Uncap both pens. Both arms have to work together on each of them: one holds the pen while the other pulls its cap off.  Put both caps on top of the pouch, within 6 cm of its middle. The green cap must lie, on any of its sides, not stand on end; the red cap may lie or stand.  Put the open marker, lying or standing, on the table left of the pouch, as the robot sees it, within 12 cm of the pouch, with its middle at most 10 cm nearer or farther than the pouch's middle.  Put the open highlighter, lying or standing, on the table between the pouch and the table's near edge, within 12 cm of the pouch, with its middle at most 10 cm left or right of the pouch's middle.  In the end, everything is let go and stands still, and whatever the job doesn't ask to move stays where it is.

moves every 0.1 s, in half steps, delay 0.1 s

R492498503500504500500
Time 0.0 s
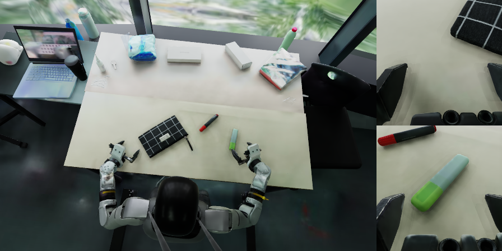C567 R565758335460544580591507542082e562733259 L438765336542544579588501452082e429737257

R485496508498510498500
R468490518496522496500
R454484523494530497500
R446482524488534497500
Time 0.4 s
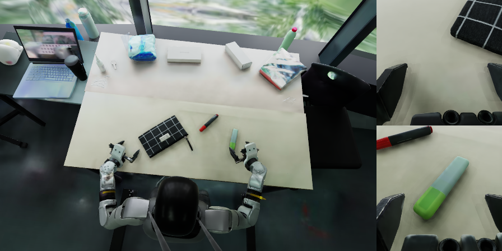C567 R562757338468546583594506533082e560735259 L438765336542544579588501452082e429737257

R446484522481534494500
R450488519475532495500
R453494513469530493500
R457498509463528496500
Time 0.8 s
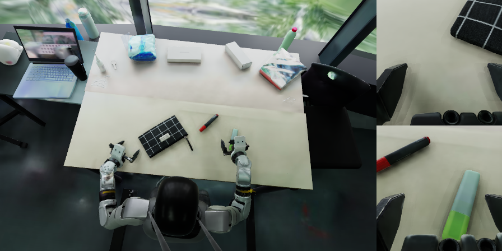C567 R553753343487555583599505512082e555738266 L438765336542544579588501452082e429737257

R456502507461528496500
R458502506461528496500
R460504506462528498500
R448502506462522506500
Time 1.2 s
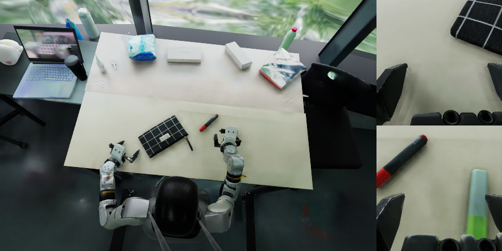C567 R547751347506570571600501491082e546736282 L438765336542544579588501452082e429737257

R441498510467522508500
R443502514479524506495
R448506518490528501495
R452508523508534495491
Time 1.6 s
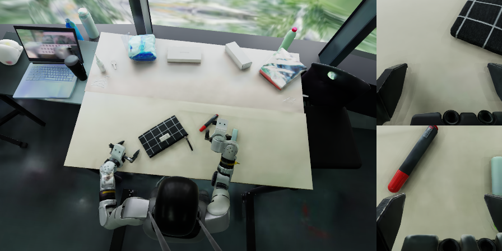C567 R537751349512581557597503475079e538731291 L438765336542544579588501452082e429737257

R451504529517536488493e457516493
R449502530523532486490e455514491
R451496529523528486492
R460498522517522488500
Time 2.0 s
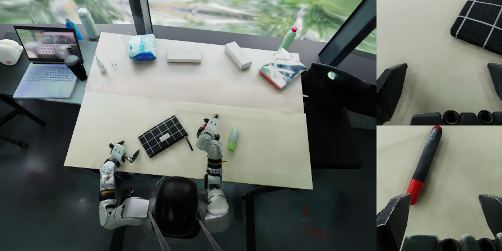C567 R529754353528577558589502455067e530733290 L438765336542544579588501452082e429737257

R470496519515518488493
R470496517513512489494
R472494517511510489500
R471492515509508491500
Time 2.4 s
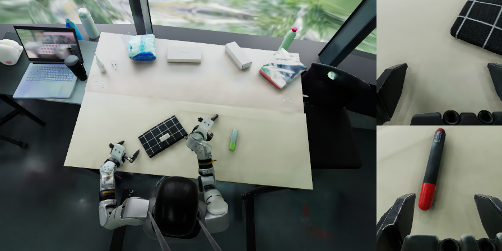C567 R526756355539572558582501443059e524734290 L438765336542544579588501452082e429737257

R473492513509506493500
R477490511509502493500
R477490513509502493500
R475488513509504493500e470490503
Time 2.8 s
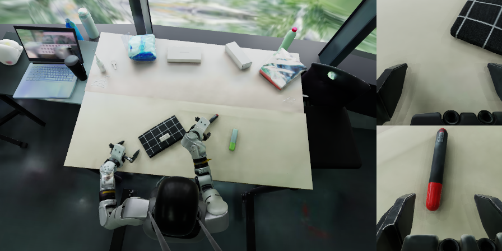C567 R524757356545569557579500438059e521733290 L438765336542544579588501452082e429737257

R475488513507502493500e470490501
R485488510506500495500
R493488507506498495500
R488486505506496495500
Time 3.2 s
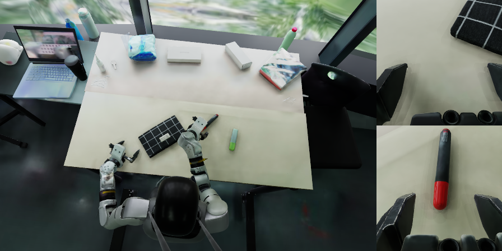C567 R522757357548567557577499436059e518732290 L438765336542544579588501452082e429737257

R487486505506496497500
R487484507506496497500
R487486505504496498500
R485486506504496498500
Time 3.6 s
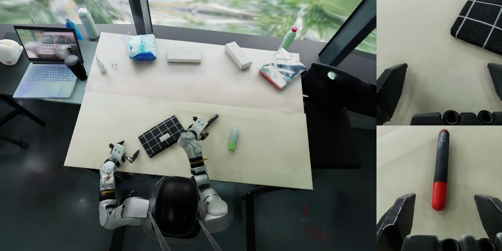C567 R522757357548567557576499436059e518732290 L438765336542544579588501452082e429737257

R485486506504494498500
R485486506506494497500
R485484508506494497500
R487484507506496497500
R487484507504496498500
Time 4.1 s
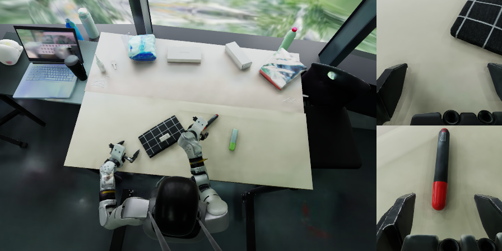C567 R522757357548567557576499436059e518732290 L438765336542544579588501452082e429737257

R487486505504496498500
R487486505504494498500
R485486506504494498500
R485486506504494498500
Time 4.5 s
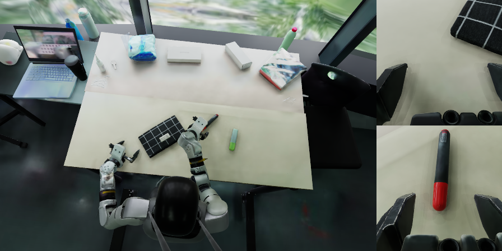C567 R522757357548567557576499436059e518732290 L438765336542544579588501452082e429737257

R487486505506496497500
R487486505506494497500
R487486505506496497500
R487486505504496498500
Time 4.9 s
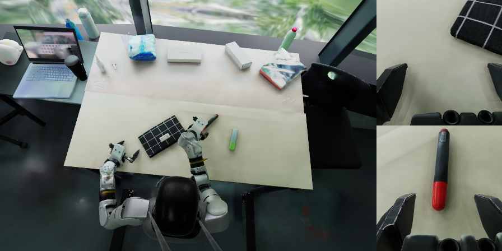C567 R522757357548567556576500435059e518732290 L438765336542544579588501452082e429737257

R487486505504496498500
R485486506504494498500
R485486506504494498500
R485486508506494497500
R485486506506494497500
R489494509504496498493
R491504513504496498493
R496522517504498496489
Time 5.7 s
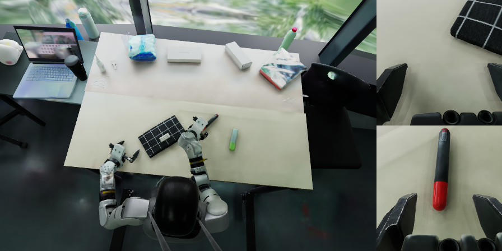C567 R522758357548567557577500436055e518732290 L438765336542544579588501452082e429737257

R498532520506498495492
R498526520506498495492
R496518519506498495500
R493504513506498497500
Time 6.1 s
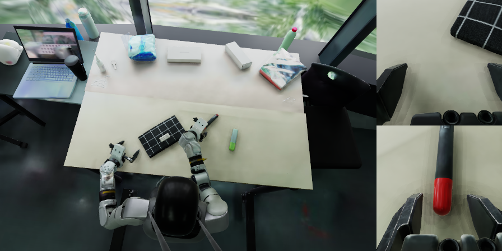C567 R523764359549567556576500435043e518731291 L438765336542544579588501452082e429737257

R491500507
R490500503500494498460
R490500501500494496460
R486500501500492498474
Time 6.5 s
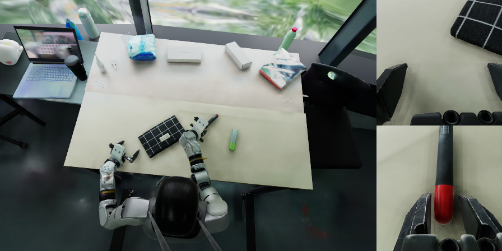C567 R524765361550565557575501433023e518730292 L438765336542544579588501452082e429737257

R486498501500494498482
R484498502500494498482
R486498501500494498482
R484486498500490498490 L506490499500504500500
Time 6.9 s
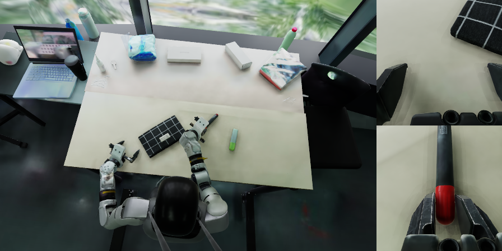C567 R524765361550565557575500433019e518730292 L438765336542544579588501452082e429737257

R481472496500484498490 L512482499498508500500
R477448492500474498490 L526460495498520500500
R473424491502464498490 L536444494496528500500
R469428489506456497490 L546442493496536502500
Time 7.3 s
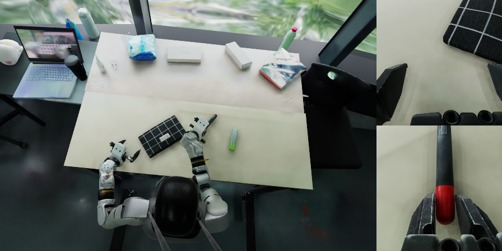C567 R524761359545567558579499439019e520733290 L441761335548546575584501446082e427735258

R466446486506450497490 L551448492496538500500
R462466482506446497490 L555462490496540500494
R460472480506444499490 L557474488494542501494
R457476478504444500490 L557480488494544503493
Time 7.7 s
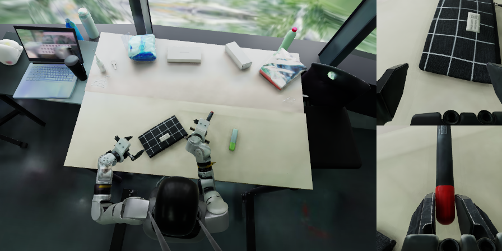C567 R522755355530566569592499460019e525736287 L449752334564547561569501427078e423731263

R457478476504444500490 L555482488494544503495
R459482476502444502490 L555484488494542505494
R459484474502444502490 L553484488494542505500
R459486472502444502490 L553484488494544505494
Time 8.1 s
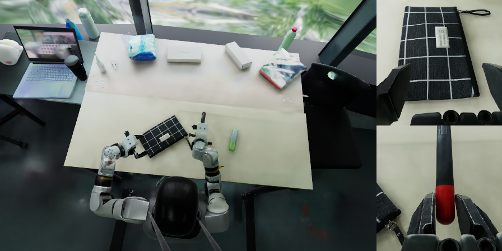C567 R519753351508566575599499489019e532738285 L460748332577550540546500411070e422728271

R461488470502444502490 L549486489495542507500
R463488470500446502490 L549486489495542507494
R461490470500446502490 L549488487495542507500
R462492468500446502490e564470497 L547488489497542508494
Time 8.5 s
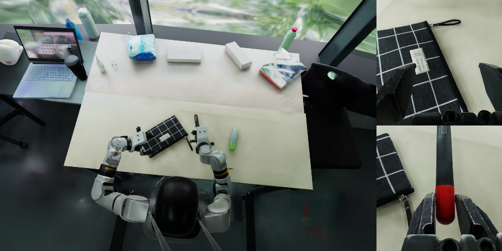C567 R516751347486566574598500519019e542736283 L469744331584552517520499402063e423725280

R464490468500446502490e566462497 L547488489497542508500
R460488468500446504490 L547488489497540506495
R458488468501448506490 L545488489497540506500e521470550
R467488471502450504490 L533490492499530506500e514470539
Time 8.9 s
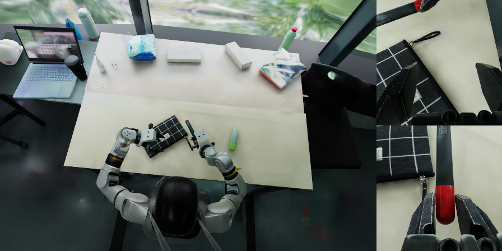C567 R512751341464567565587500549019e553730282 L478741329583556494494499400056e427722289

R471488475502450502490 L521494494498520502500
R475488475502450502490 L512498497498510500500
R477488474502452502490 L506494501
R477488474502452502490 L502492504e494480505
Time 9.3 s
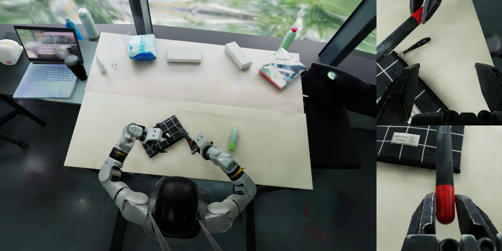C567 R509749335445567551569501572019e559724282 L481741328580558484482497402056e429719294

R477488476504452502490 L501492506e492478503
R484490478502454502490 L503492506
R486492479502460502490 L503492506
R489492487502470502490 L501490508
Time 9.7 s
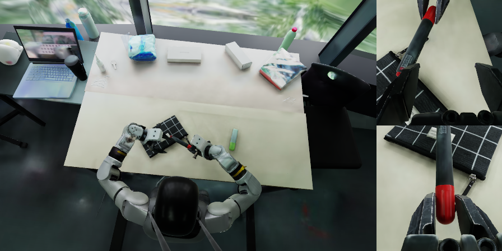C567 R505748330432566533546502589019e562719282 L482741327580558482481496402056e429717294

R491492491504474502490 L501490508
R493490493504476502490 L501490508e494482503
R495490492504476500490 L501488508e494480503
R496492496504482500490 L501490506
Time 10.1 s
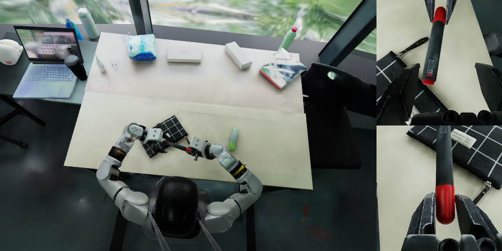C567 R503748326427565521529503596019e563717282 L481741327579558482481497402056e428716294

R498492498504484500490 L503492506
R496492498502486502490 L501490508
R498492502504490502490 L499490508
R499494506 L499488508
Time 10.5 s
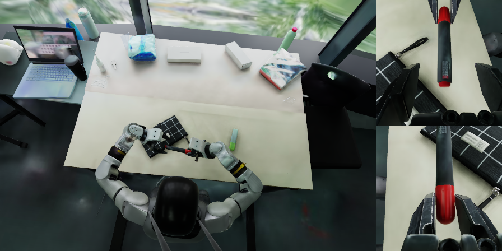C567 R503747324425565513520503598019e563716283 L482741327580558482480496402056e428715295

R499492508 L499488508
R501494508 L499490508
R499492508 L499490508
R499492508 L499490508
R499494508 L499490508
R499494508 L499490508
R499494508 L501490506
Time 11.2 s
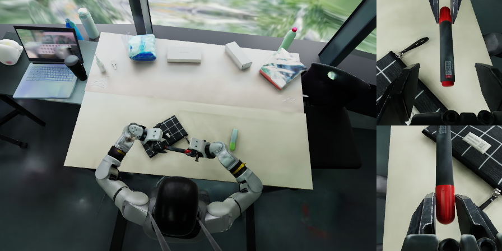C567 R503747324425565512518502598019e563716283 L481741327580558482481496402056e428715295

R499492508 L500492504
R499492508 L500496502
R501494506 L500496502
R501494506 L502496502
R499494506
R501494506
R501494506
R501494506
R501494506
R501494506
R501494506
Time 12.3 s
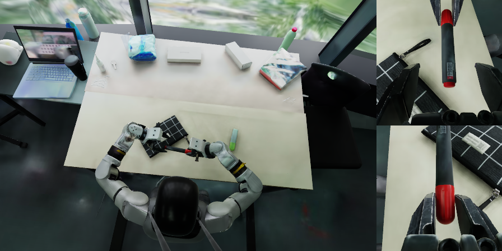C567 R503747325425565513518502598019e563716283 L482740328580557483481498402056e428715295

R498496504
R498496502
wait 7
L506508499500500500495
L514516497500500500495
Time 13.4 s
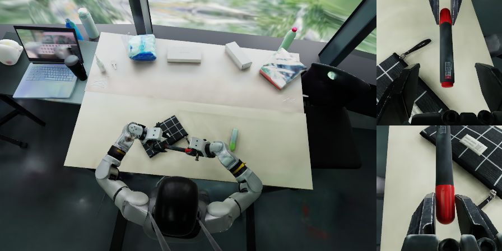C567 R503746325425565513518501598019e562716283 L482740328580557483481498402055e428715295

L525532493500500500491
L533544488498498502493
L523532491
L515524494
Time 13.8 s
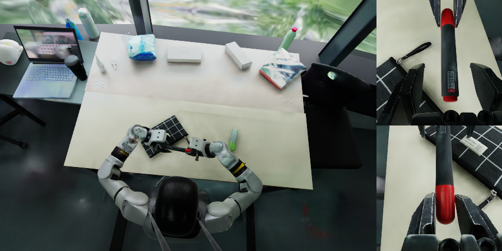C567 R503746325425565513518501598019e562716283 L486744327581556484482498402045e429717295

L513524495
L512520495
L504514496
L500508496500502502460
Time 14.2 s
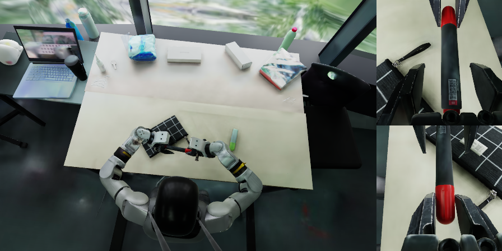C567 R503746325425565513518501598019e562716283 L489746327581557484483498402045e430719295

L500506496500502502460
L500506496500502502470
L500506496500500502483
L500506496500500502483
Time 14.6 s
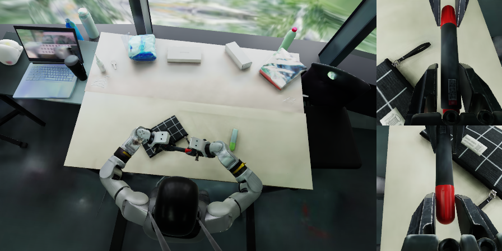C567 R503746325425565513518501598019e562716283 L489746327581557484482498402018e430719295

L500506498500500500483
R506500499 L494506499
R510500499 L490506499
R518500498 L482506502
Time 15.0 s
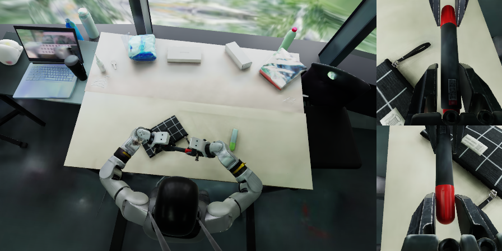C567 R503746325425565513518501598019e563716283 L489746327581557485482499402018e430719295

R526500497 L474506505
R530502495 L468510505
R536508494493504495490 L464512506497498506490
R526504497 L472510505e492486497
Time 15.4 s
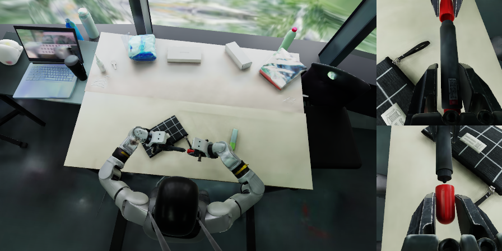C567 R506746324425564513518501598019e564716282 L486746327581556484482498402018e429718294

R520502498 L480504502e492486499
R520502498 L482504500
R520502498 L484504500
R516504498 L488504499
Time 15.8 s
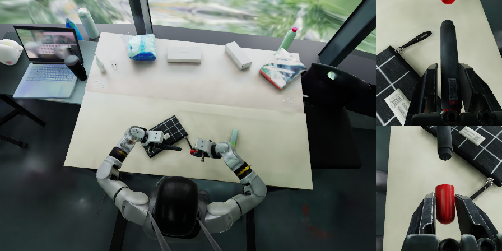C567 R509746324425565513518501598019e565715280 L482747328581557485482499402018e428717294

R510504499 L492504499
R506504499 L496504498
R506504501 L498504498
R506504501 L498504498
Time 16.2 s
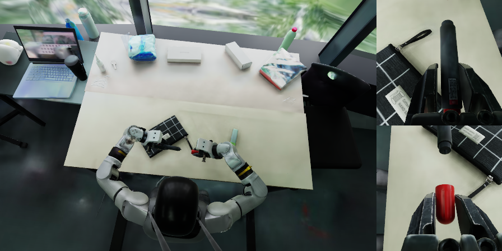C567 R510746324425565513518501598019e566715279 L481747328581557485482498402018e428717294

R506504499 L498502498
R504502500 L498502498
R504502500 L498504496
R504502500 L498504496
R504502500 L498502498
R504502500
R504502500
R504504500
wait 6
R491502509500502500490 L490504503500494500490
R482502516500506500490 L479506506500488500490
R461508532500512500490 L459508514500476500490
